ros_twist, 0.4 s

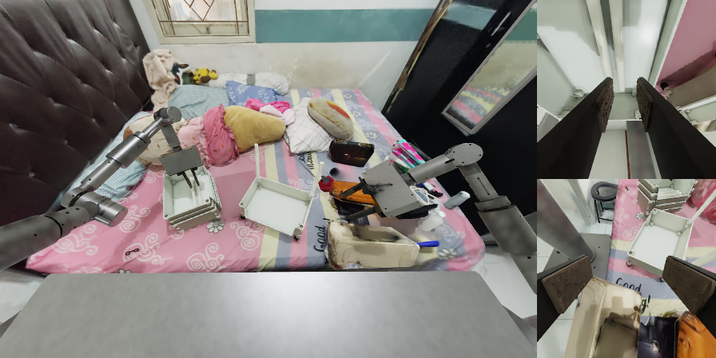R 387 -270 293, -4 71 -70, 100 5 0, 77. L 586 334 164, -36 -22 -91, 38 -92 8, 24. Base. Head 0 49. Camera 82 -2 774, 66 -1 -75, -1 -100 0

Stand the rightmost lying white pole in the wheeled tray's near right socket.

right_twist: {linear: {x: -0.001, y: 0.000, z: 0.001}, angular: {x: 0.00, y: 0.00, z: 0.00}}
right_gripper: {position: 0.078}
left_twist: {linear: {x: 0.006, y: 0.002, z: -0.079}, angular: {x: -0.01, y: 0.00, z: 0.01}}
left_gripper: {position: 0.024}
cmd_vel: {linear: {x: 0.000, y: 0.000}, angular: {z: 0.000}}
head: {pan: 0.00, tilt: 0.00}
